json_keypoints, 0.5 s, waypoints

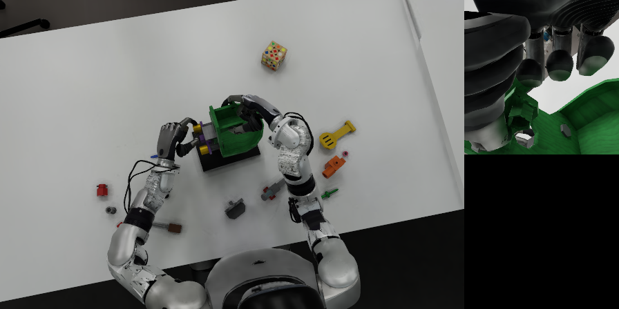R 376 2 216, -6 84 -54, -100 -9 -2, 49, tips -11 -72 135, -13 -134 134, 2 -77 89, 16 -82 84, 33 -86 75. L 396 87 126, 33 -85 -41, 86 10 50, 19, tips -5 80 132, -6 113 132, 3 80 84, 18 83 80, 32 84 73. Camera 136 38 864, 24 -4 -97, -17 -99 0
{"right": {"points": [382.7, -98.8, 280.8, 410.0, 5.0, 216.9, 341.0, -0.9, 215.4], "thumb": [-10.8, -71.5, 134.8], "index": [-12.5, -133.6, 133.5], "middle": [2.3, -77.4, 89.0], "ring": [16.2, -81.6, 83.8], "little": [32.9, -86.5, 74.9]}, "left": {"points": [356.1, 188.2, 176.1, 413.1, 88.5, 136.1, 379.2, 84.7, 116.5], "thumb": [-5.0, 80.4, 132.0], "index": [-6.4, 113.0, 131.6], "middle": [3.4, 79.6, 83.9], "ring": [17.8, 83.0, 80.2], "little": [32.0, 83.8, 73.4]}}

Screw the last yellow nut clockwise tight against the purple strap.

{"right": {"points": [382.3, -96.8, 279.9, 399.8, 6.7, 215.6, 345.2, 0.9, 214.8], "thumb": [-10.8, -71.4, 134.9], "index": [-12.5, -133.4, 133.5], "ring": [16.1, -81.6, 83.7]}, "left": {"points": [357.3, 187.8, 170.1, 420.7, 89.7, 132.5, 376.8, 84.1, 107.5], "thumb": [-6.0, 77.4, 133.3], "index": [-6.8, 115.5, 132.2]}}
